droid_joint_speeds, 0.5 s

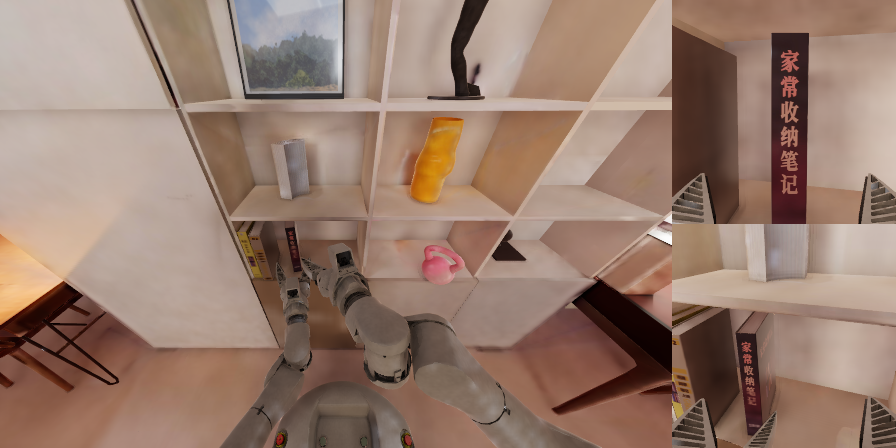R joints -53 -27 -47 -150 40 -50 -55, 465 67 298, 88 34 -35, 36 -93 0, 119. L joints 64 6 21 -79 -1 -26 34, 587 203 130, 98 22 0, 22 -98 0, 119. Base. Camera 52 25 717, 81 1 -59, 0 -100 0

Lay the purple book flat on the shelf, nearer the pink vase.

[0.00, 0.00, 0.00, 0.00, 0.00, 0.00, 0.00, 0.01, -0.04, -0.01, 0.00, 0.03, 0.00, 0.00, -0.01, 0.39, 0.000, 0.000, 0.000]
